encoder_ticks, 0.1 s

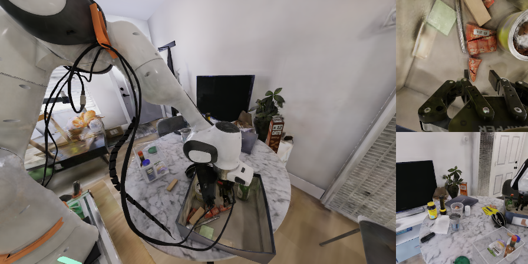R joints 5 33 -35 -128 42 151 -24, 435 -296 75, 0 0 -100, 64 77 0, 42. Camera 156 -430 567, 66 59 -47, 63 -77 -8
2102,2426,1651,591,2527,3769,1773,42

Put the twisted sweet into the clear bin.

2056,2463,1703,610,2552,3797,1747,43
